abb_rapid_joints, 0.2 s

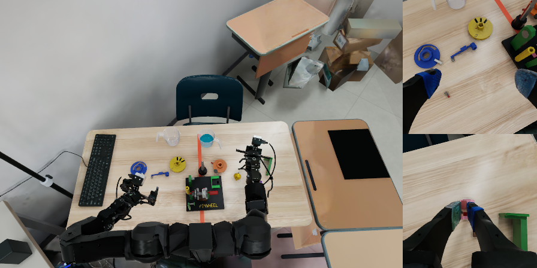R joints 36 16 -10 39 23 -11 -22, 471 -280 112, 73 -23 -64, -30 -95 0, 6. L joints -24 -93 69 113 -72 2 -2, 265 233 200, 67 -32 -67, -44 -90 0, 91. Camera -87 -10 1242, 50 0 -87, -3 -100 -2
T_ROB_R: MoveAbsJ [36.2,15.6,-9.7,38.8,22.6,-10.9,-22.4], vmax, fine, tool0;
T_ROB_R: g_MoveTo 6.3;
T_ROB_L: MoveAbsJ [-23.6,-93.1,68.8,113.3,-72.2,2.1,-1.7], vmax, fine, tool0;
T_ROB_L: g_MoveTo 90.8;

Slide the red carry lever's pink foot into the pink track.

T_ROB_R: MoveAbsJ [35.0,16.3,-9.6,43.7,22.4,-12.2,-26.3], vmax, fine, tool0;
T_ROB_R: g_MoveTo 0.0;
T_ROB_L: g_MoveTo 91.6;
